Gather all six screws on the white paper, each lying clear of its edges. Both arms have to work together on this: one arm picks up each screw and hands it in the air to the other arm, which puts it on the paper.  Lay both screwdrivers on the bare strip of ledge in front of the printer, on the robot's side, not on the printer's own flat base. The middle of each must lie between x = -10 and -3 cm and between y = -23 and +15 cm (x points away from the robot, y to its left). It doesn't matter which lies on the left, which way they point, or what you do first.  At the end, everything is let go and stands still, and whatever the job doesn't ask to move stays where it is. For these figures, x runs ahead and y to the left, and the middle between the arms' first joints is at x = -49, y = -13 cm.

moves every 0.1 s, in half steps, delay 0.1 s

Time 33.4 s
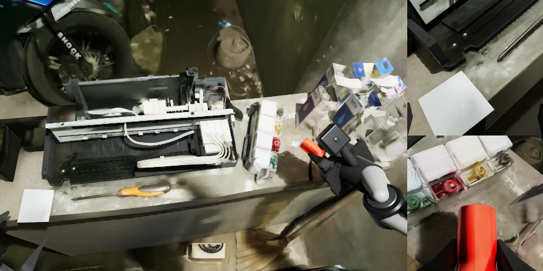C562 R569643318468567567569467565028e613562220 L422661283538540584580531449089e404570206

R457468486510462497490
R461470485510462495490
R459468485510462497490
R459468485512462497490
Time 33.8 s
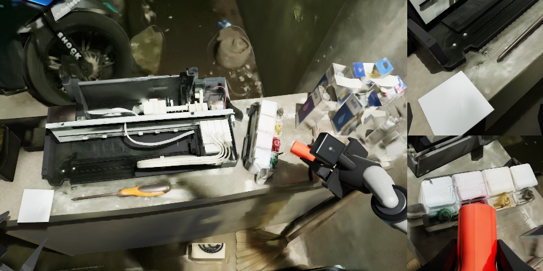C562 R562638314453564560548462579028e613559218 L422661283538540584580531449089e404570206

R459470485512462497490
R459466487510460497490
R461468489510462497490
R463468491512462497490
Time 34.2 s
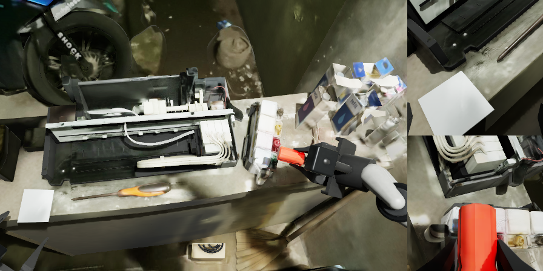C562 R553633310437562547520455587028e614558218 L422661283538540584580531449089e404570206

R463470489512462497490
R457484489510468497490
R451496492510472497490
R443518493506480500490
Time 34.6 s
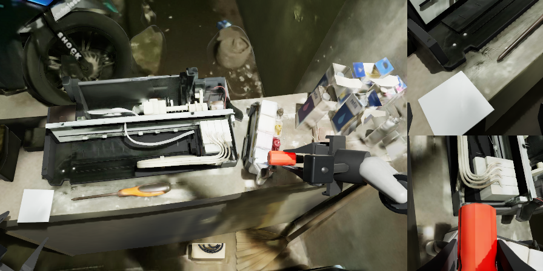C562 R547631307430562536500450587028e613560219 L422661283538540584580531449089e404570206

R440534497504488502490
R451536494500492502490
R458540497
R454548500e493558515
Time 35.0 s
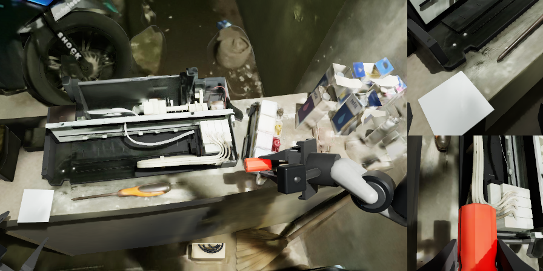C562 R537636307427561531492448585028e612568224 L422661283538540584580531449089e404570206

R446558496e489568515
R455536492
R457530495
R456540502
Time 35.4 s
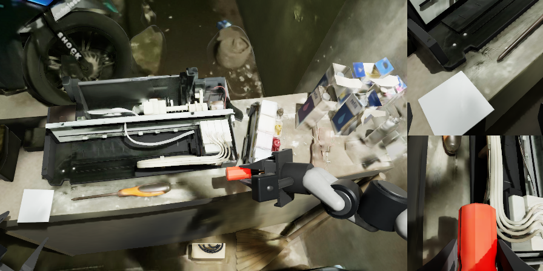C562 R529646306427562530492448585028e610578227 L422661283538540584580531449089e404570206

R448554500
R457536493
R466536497
R472542504
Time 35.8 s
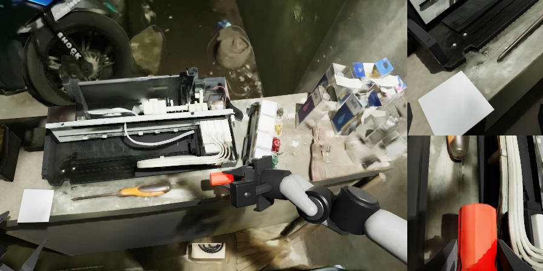C562 R521655306427561530492448585028e607587229 L422661283538540584580531449089e404570206

R470546502
R470532498
R480524504
R488522503
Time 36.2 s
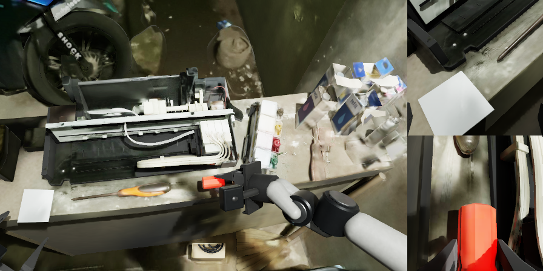C562 R518664307427562530492448585028e603594231 L422661283538540584580531449089e404570206

R490520501
R490514503
R488508503
R490504503
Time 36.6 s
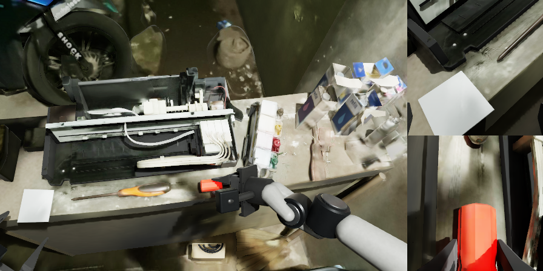C562 R517669306428562530492449586028e601597231 L422661283538540584580531449089e404570206

R492500505
R494502504
R497502506
R496502504
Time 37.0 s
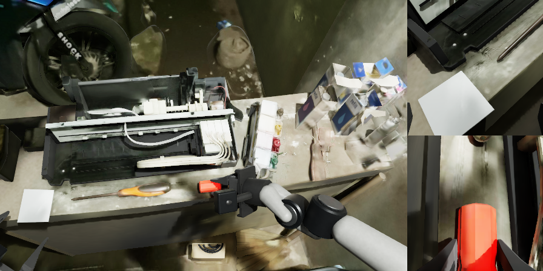C562 R517671307428562530492449586028e601599231 L422661283538540584580531449089e404570206

R496500504
hold
hold
hold
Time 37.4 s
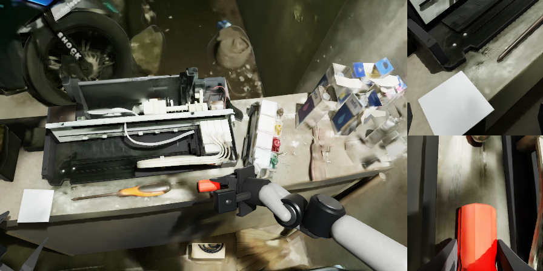C562 R516671307427562531492448585028e600599232 L422661283538540584580531449089e404570206

hold
hold
hold
R500500500500500500514
R500500500500500500513
